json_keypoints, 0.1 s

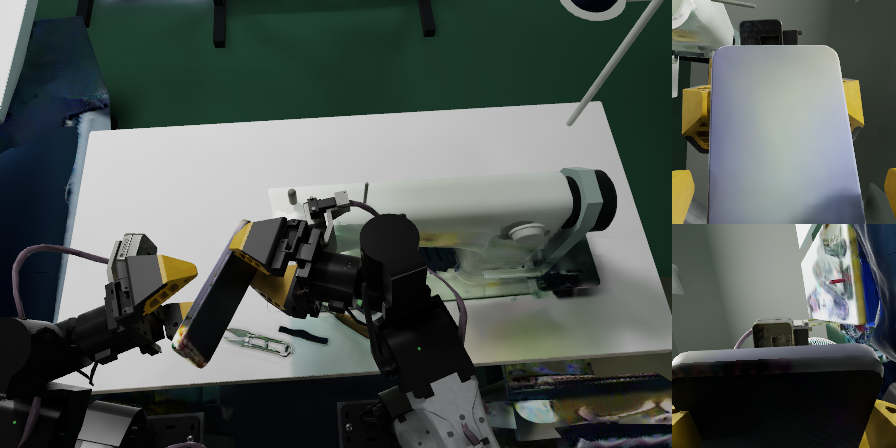R 176 -15 330, 30 95 -13, -17 -8 -98, 74. L 141 35 337, 31 -95 8, 13 13 98, 94. Camera -29 -103 885, 41 -3 -91, -7 -100 0
{"right": {"points": [140.8, -128.4, 345.4, 184.3, -11.0, 375.9, 168.6, -18.8, 283.6]}, "left": {"points": [104.2, 148.9, 326.9, 148.7, 42.6, 393.1, 133.6, 27.7, 281.1]}}

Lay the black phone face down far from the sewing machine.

{"right": {"points": [140.8, -128.4, 345.8, 183.0, -11.6, 369.6, 169.7, -18.2, 290.8]}, "left": {"points": [102.5, 144.5, 328.1, 145.6, 37.4, 393.7, 128.9, 22.8, 281.9]}}
